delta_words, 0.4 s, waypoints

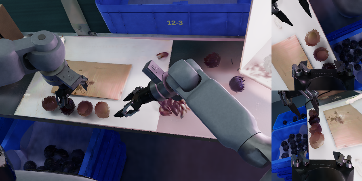R -217 800 499, -79 60 12, 33 26 91, 77. L -353 747 519, -8 98 17, -63 8 -77, 80. Camera 858, -16 81 57, 98 20 0

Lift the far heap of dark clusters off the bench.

R right 153 up 26 away 17 tipaway 9 ccw 11 tipright 22 close 1 L right 0 tipaway 0 open 1
